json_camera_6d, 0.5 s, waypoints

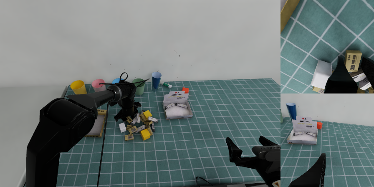R 360 162 429, 7 -47 88, 99 -8 -12, 100. L -61 133 666, -1 67 74, 77 -46 43, 38. Camera 603, 1 -66 -75
{"right": {"position": [0.360, 0.162, 0.429], "rotation": [-0.126, -0.881, -0.456, 0.990, -0.081, -0.117], "gripper": 0.100}, "left": {"position": [-0.061, 0.133, 0.666], "rotation": [-0.632, -0.580, 0.514, 0.775, -0.464, 0.430], "gripper": 0.038}}

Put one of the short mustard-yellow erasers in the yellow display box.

{"right": {"position": [0.360, 0.162, 0.429], "rotation": [-0.126, -0.881, -0.456, 0.990, -0.081, -0.117], "gripper": 0.100}, "left": {"position": [-0.065, 0.120, 0.651], "rotation": [-0.625, -0.588, 0.513, 0.780, -0.456, 0.427], "gripper": 0.015}}
